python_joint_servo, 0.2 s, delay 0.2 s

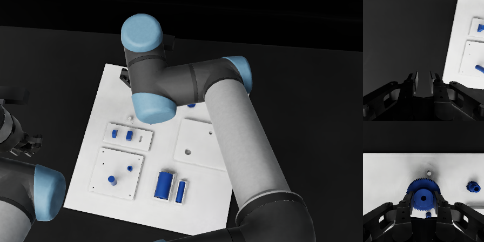R joints -165 -49 79 -120 -90 22, 663 64 61, 1 1 -100, -13 -99 -1, 31. L joints -189 -89 118 -119 -90 -9, 470 311 165, 0 0 -100, 0 -100 0, 21. Camera 248 -43 1069, 32 2 -95, 8 -100 0
right.servo_j([-2.885, -0.860, 1.375, -2.094, -1.569, 0.393])
right.gripper.move(0.031)
left.servo_j([-3.302, -1.546, 2.052, -2.079, -1.569, -0.156])
left.gripper.move(0.021)

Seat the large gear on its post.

right.servo_j([-2.885, -0.853, 1.378, -2.096, -1.569, 0.393])
right.gripper.move(0.000)
